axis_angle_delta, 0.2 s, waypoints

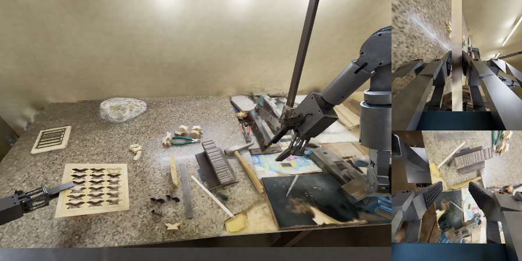R 436 -270 327, 14 19 -97, 99 0 14, 59. L 389 468 169, 65 -67 -37, 12 -39 91, 18. Base. Camera 50 -4 806, 71 0 -71, 0 -100 0

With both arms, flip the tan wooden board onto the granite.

right position: 0.0 0.0 0.0; rotation: 0.61 -0.30 -0.74 0.2; gripper: 6.0
left position: 0.1 0.1 -0.1; rotation: -0.63 0.54 0.56 0.2; gripper: 0.0
base: 0.0 0.0 0.0
